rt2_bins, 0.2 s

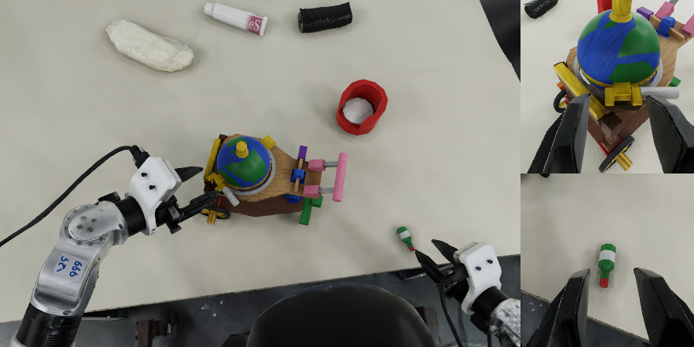R 175 -247 47, 80 31 -51, 36 -93 -1, 32. L 298 106 164, 45 -80 -39, -87 -49 -1, 41. Camera 94 49 686, 37 -5 -93, -13 -99 0

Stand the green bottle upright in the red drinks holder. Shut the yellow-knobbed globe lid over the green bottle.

0 127 128 121 121 139 108 156 134 118 142 133 130 129 123
